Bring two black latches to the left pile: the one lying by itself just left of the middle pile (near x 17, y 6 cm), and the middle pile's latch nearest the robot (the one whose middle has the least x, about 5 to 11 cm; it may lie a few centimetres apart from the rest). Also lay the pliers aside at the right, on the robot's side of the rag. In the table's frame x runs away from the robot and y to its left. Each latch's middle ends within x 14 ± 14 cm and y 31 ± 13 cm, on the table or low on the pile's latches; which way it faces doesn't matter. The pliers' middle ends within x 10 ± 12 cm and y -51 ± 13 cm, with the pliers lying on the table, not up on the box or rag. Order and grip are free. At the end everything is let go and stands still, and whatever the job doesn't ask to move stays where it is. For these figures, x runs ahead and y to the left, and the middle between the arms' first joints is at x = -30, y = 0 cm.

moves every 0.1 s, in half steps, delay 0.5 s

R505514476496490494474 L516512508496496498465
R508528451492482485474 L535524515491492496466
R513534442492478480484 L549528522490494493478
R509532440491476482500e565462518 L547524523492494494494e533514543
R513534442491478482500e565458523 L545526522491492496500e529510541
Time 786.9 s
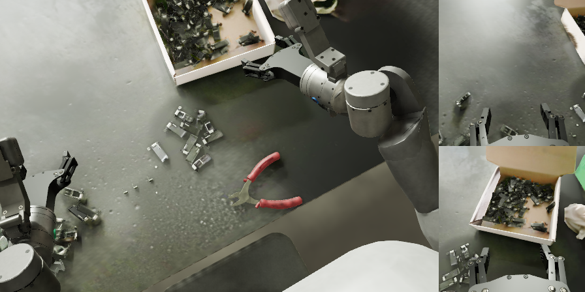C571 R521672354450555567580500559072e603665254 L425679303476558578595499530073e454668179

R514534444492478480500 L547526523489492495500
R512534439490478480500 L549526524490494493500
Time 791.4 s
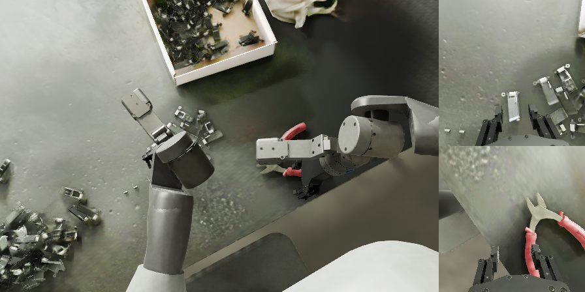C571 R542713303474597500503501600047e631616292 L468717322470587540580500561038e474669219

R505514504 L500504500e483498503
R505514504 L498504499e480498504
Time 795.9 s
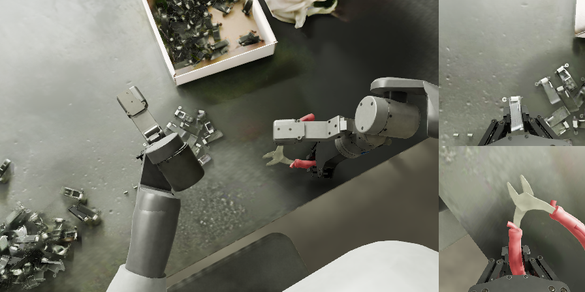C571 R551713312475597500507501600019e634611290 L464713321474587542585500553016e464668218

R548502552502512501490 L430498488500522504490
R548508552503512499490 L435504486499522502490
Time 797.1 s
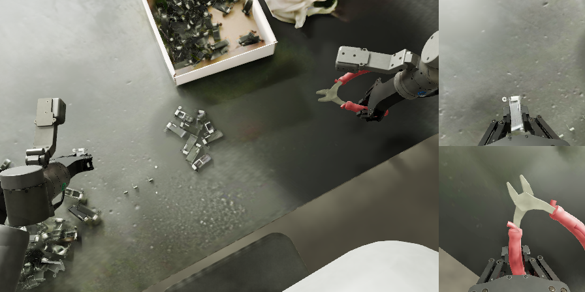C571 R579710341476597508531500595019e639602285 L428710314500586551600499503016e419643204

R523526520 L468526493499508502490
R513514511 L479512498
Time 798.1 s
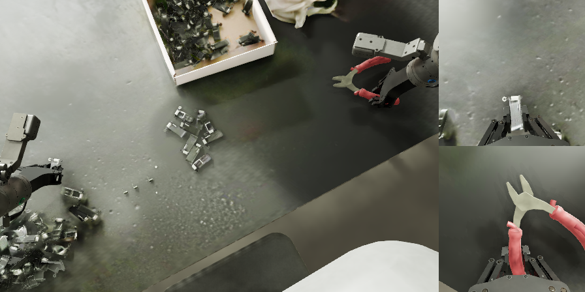C571 R589719351477597510538500592019e636607288 L413719311507586550599500486016e414635203

R502506501 L501508498
hold
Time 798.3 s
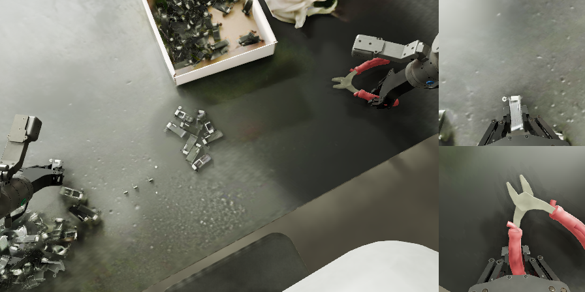C571 R590721352477597510538500592019e636608289 L413721311507586550599500486016e414636203

hold
hold
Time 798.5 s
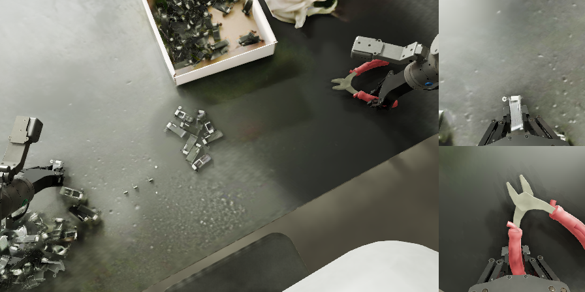C571 R590722352477597510538500592019e635609289 L413722311507586550599500486016e414636204

hold
R501500503500502500526 L500500500500500500515
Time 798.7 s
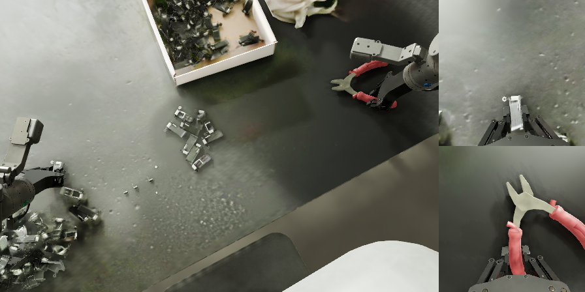C571 R590723352477597510538500592019e635610289 L413723311507586550599500486016e415636204

R502500501500502500526 L500500500500500500515
R500500500500500500520 L500500500500500500512
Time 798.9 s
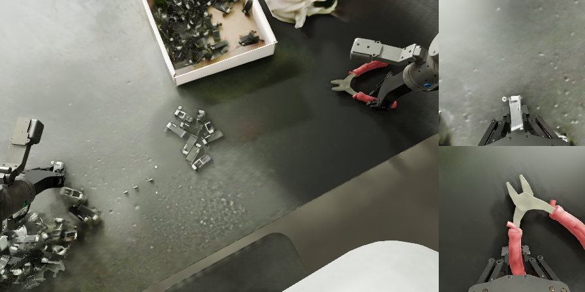C571 R590723352477597510538500592019e635610289 L413723311507586550599500486016e415637204

R498500499500500500505
hold
hold
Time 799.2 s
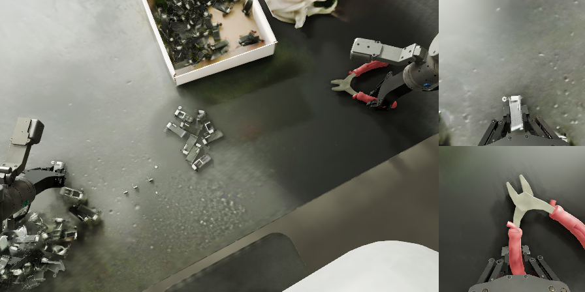C571 R590723352477597510538500592021e635610289 L413723311507586550599500486017e415637204

hold
R500466500 L508468502
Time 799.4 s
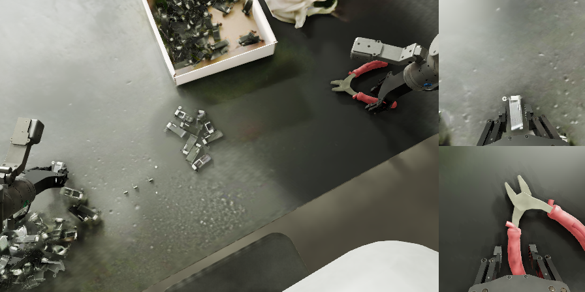C571 R590723352477597510539499592041e635610289 L413723311507586550599500486028e415637204

R500434500 L514434503
R494406504 L544414510499512502500
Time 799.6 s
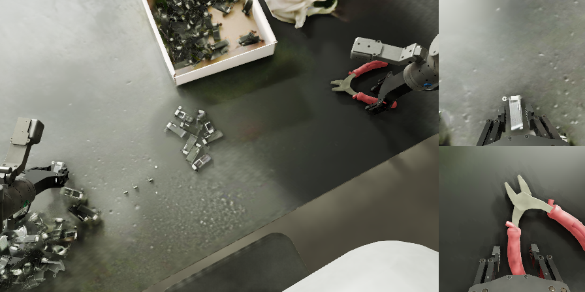C571 R590723352477597510539499592044e635609289 L413723311507586550599500486030e415636204

R487396498 L570416512496526505500
R485404499 L570438512496524505500
R486420497 L554460508496518503500
R484428497 L548472506496516503500
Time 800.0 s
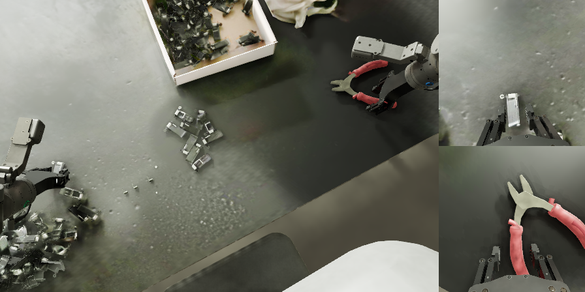C571 R590719351477597510539500592044e636607288 L414720310507587549599500486030e414636203

R491458500 L555476507496518503500
R496486503 L565480507496520503500
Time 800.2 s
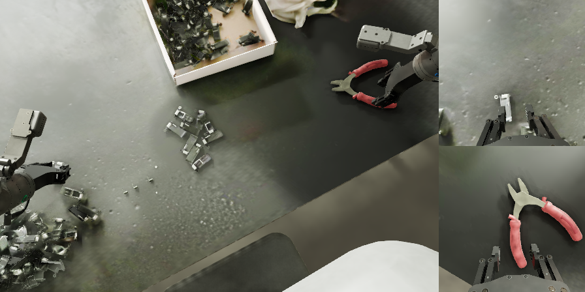C571 R589710351477597509539500592044e638603286 L419712310509588547598501481030e413633203

L570490507496520505500
L573496506496520505500
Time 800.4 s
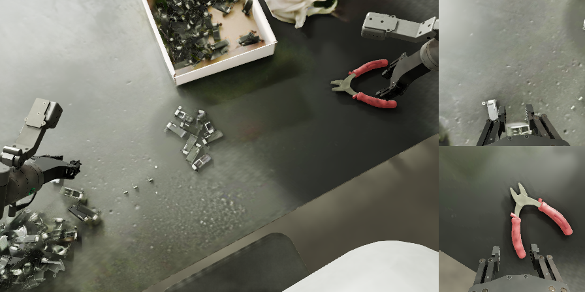C571 R588701350477597510539500592044e640599283 L426707311511589545596501473030e412631205

L573504506495520502500e506486543
L570508507495520502500e507482546
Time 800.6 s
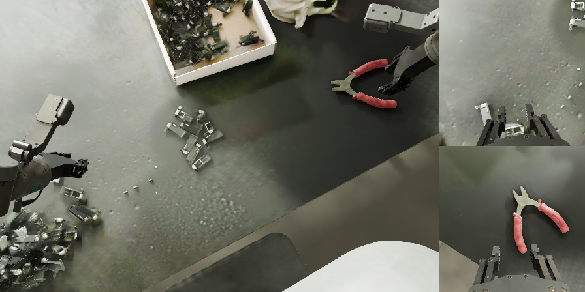C571 R587694350477597510539500592044e641597282 L431705311513590542594502467030e412631207

L564508506495520506500
L566510506496520505500
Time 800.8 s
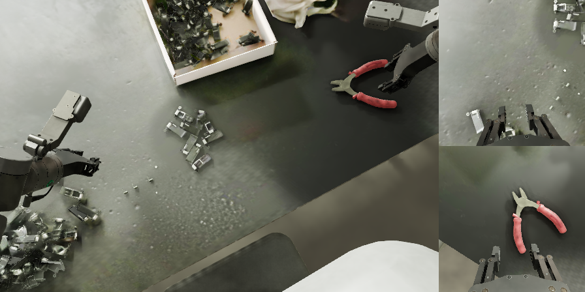C571 R586694350477597510539500592044e641597282 L438703312515591540592502461030e412630210

L569510505494520504500
L566510506494520504500
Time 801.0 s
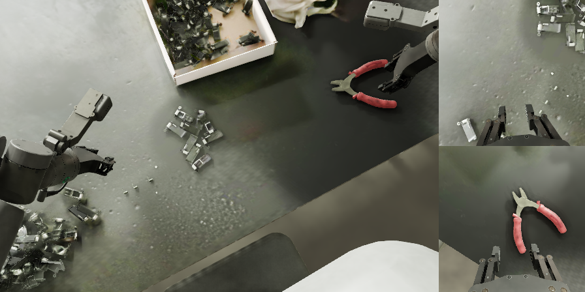C571 R586693350477597510539500592044e641597282 L445704312517592537589502454030e413630214

L567510508496520505500
L566512506496520505500e523480553
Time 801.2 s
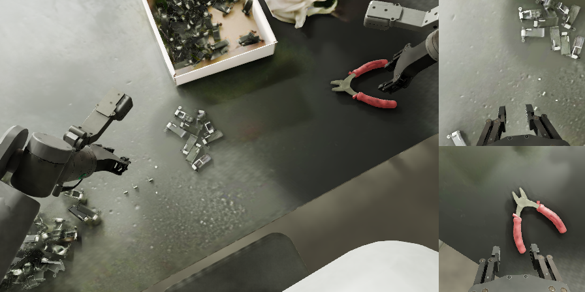C571 R586693350477597510539500592044e641597281 L451705313518592534586502449030e414629217

L567510504494520504500e526474557
L559510507496520505500
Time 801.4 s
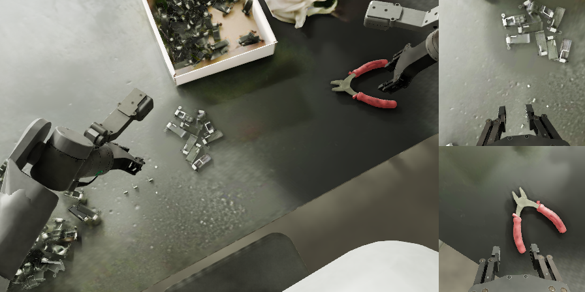C571 R587693350477597510539499592044e641597281 L460706313519593530581502442030e416629223

L538504505496512503500
L531506504496510503500
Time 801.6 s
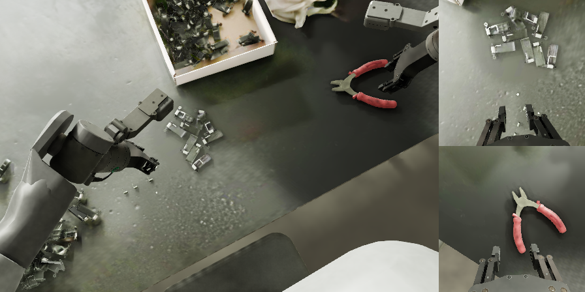C571 R587693350477597510539499592044e641597281 L467708313520594527577502436030e418629228

L533508505496510503500
L538506503497512501500
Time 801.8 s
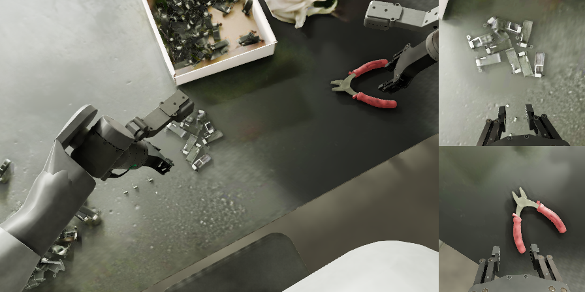C571 R587693350477597510539499592044e641597281 L474709314521595523572501430030e421627233

L522502504499508502500e512476526
L515506505e510478520
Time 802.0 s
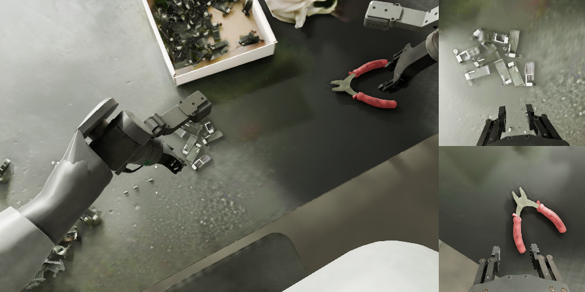C571 R587693350477597510539499592044e641597281 L480710314521596520567501426030e424626238

L508510506
L513510502499502502500
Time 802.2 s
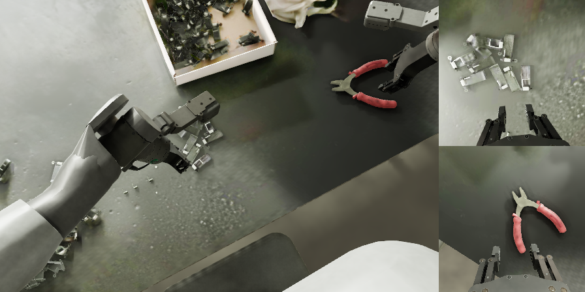C571 R587693350477597510539499592044e641597281 L483711314521596518565500424030e426626241

L513510500
L512510499
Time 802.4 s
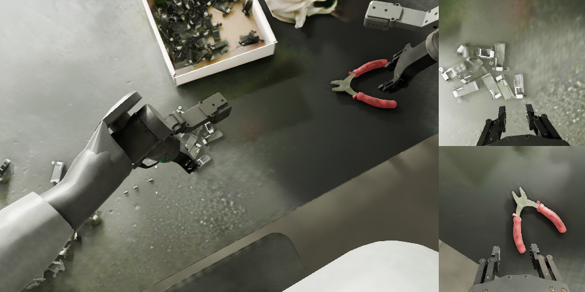C571 R587693350477597510539499592044e641597281 L487712314522596516562499421030e428625243

L509510500500502500500e507486512
L511510501e508482515
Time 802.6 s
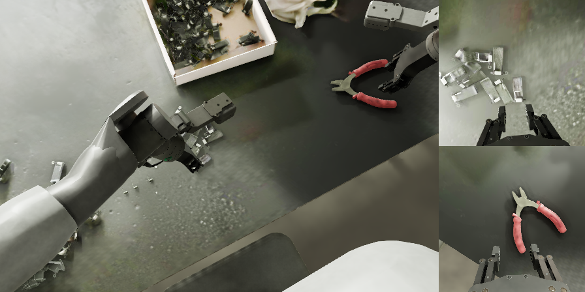C571 R587693350477597510539499592044e641597281 L488713315521596517561500421030e429623245

L503504504
hold
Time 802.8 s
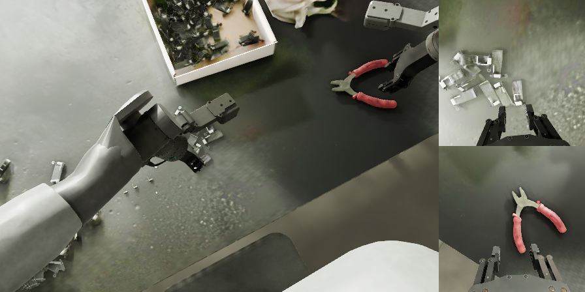C571 R587693350477597510539499592044e641597281 L490714315521596516560501420030e430624246

hold
hold
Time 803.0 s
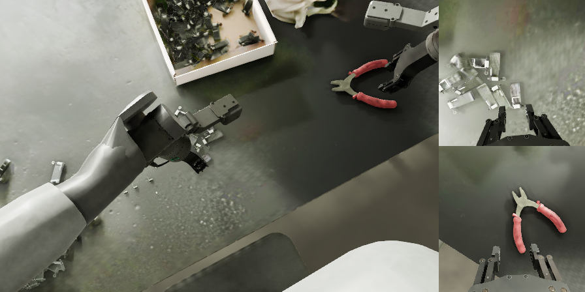C571 R587693350477597510539499592044e641597281 L491715315521596516560500420030e431624247

hold
L511508510
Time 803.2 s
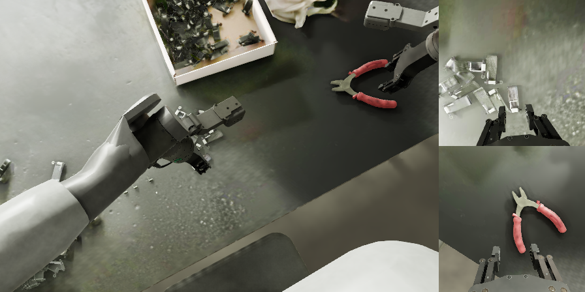C571 R587693350477597510539499592044e641597281 L492716315521596516559500420030e432622248

L520516514498502499500
L522516511
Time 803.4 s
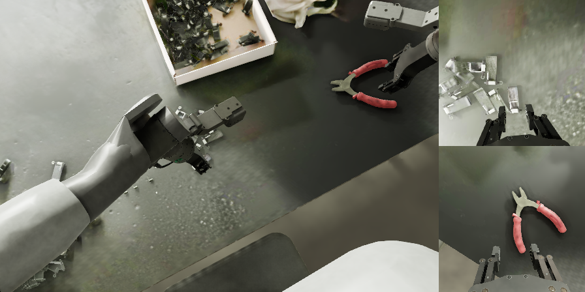C571 R587693350477597510539499592044e641597281 L492716315521597516559500420030e432622249

L508518506
L503520499
L500520496
L501518498e505496507
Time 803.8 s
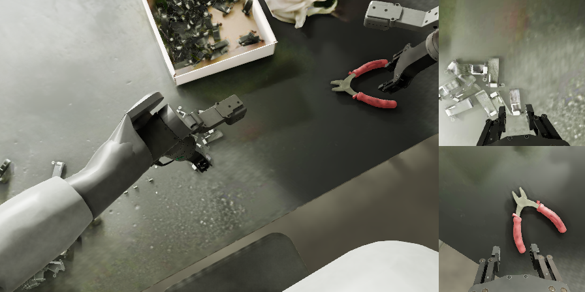C571 R587693350477597510539499592044e641597281 L493717316521596516559500420030e434622250

L501516498e507494508
L497514501
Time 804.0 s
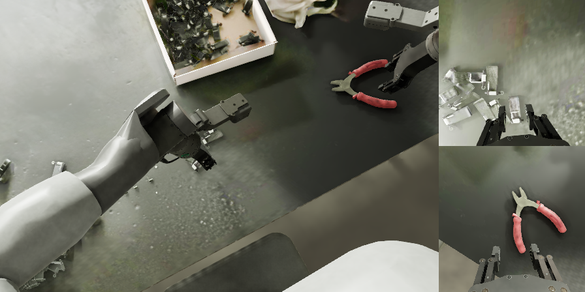C571 R587693350477597510539499592044e641597281 L495718317521597515559500419030e436623251

L499512502
L500508500
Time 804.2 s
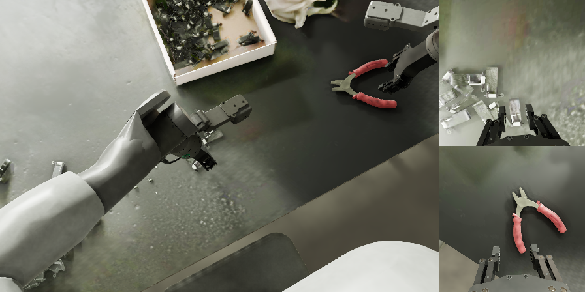C571 R587693350477597510539499592044e641597281 L495720317521597515559500419030e436624251

L501504498
hold
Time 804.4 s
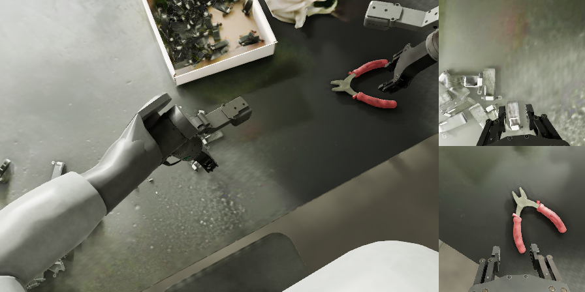C571 R587693350477597510539499592044e641597281 L496722317522596515559499419030e437624252

hold
hold
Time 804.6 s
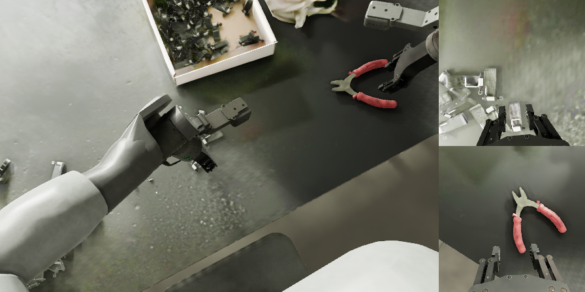C571 R587693350477597510539499592044e641597281 L495723318521597515559500419030e438623252

hold
hold
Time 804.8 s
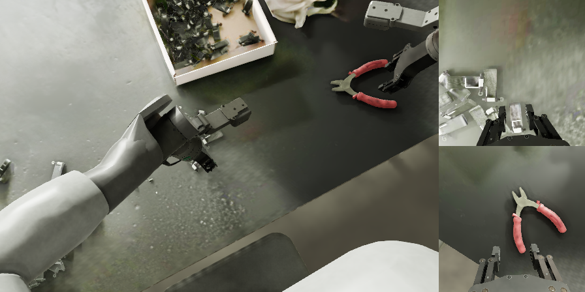C571 R587693350477597510539499592044e641597281 L495724318521597515559500419030e438624252

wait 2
L500500500500500500470
L500500500500500500470
L500500500500500500483
L500500500500500500485
L500500500500500500485
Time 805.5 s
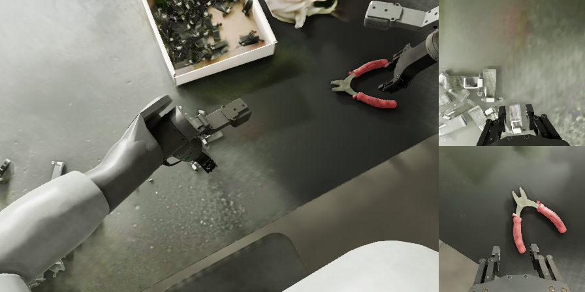C571 R587693350477597510539499592044e641597281 L495724317521597515559500419030e438624252

L500500500500500500485
hold
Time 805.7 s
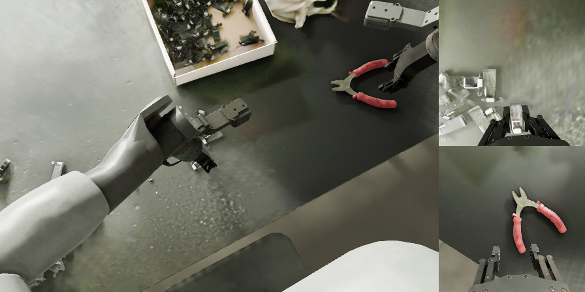C571 R587693350477597510539499592044e641597281 L495724317521597515559500419017e438624252

hold
hold
